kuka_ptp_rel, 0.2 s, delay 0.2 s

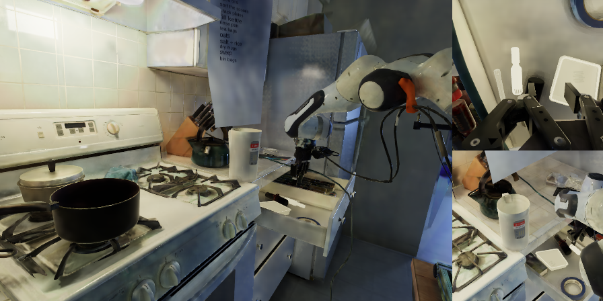R joints -17 49 -29 -83 30 128 -43, 580 -455 155, 8 -1 -100, 19 98 0, 43. Camera 275 661 514, 52 -83 -21, -84 -55 7

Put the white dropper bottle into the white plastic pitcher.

PTP_REL {A1 -1.60, A2 2.65, A3 0.85, A4 2.95, A5 0.24, A6 0.06, A7 -0.36}
GRIP(44.1)
